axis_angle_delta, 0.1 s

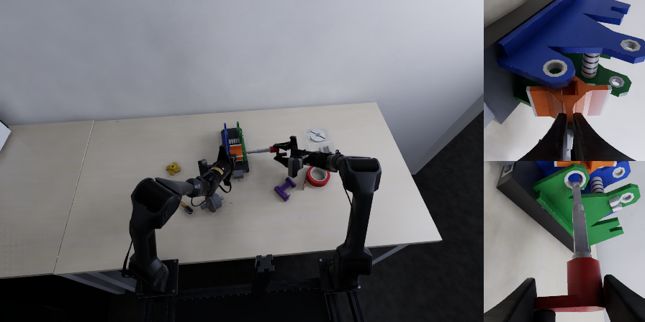R 463 -130 72, 46 83 -32, 48 7 87, 51. L 415 51 113, 80 -40 -44, 50 6 86, 5. Camera -173 20 1005, 54 0 -84, -2 -100 -1

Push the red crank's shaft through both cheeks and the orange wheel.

right gripper: 1.0
left position: 0.2 0.0 -0.2; rotation: -0.59 -0.81 -0.01 0.3; gripper: 0.0
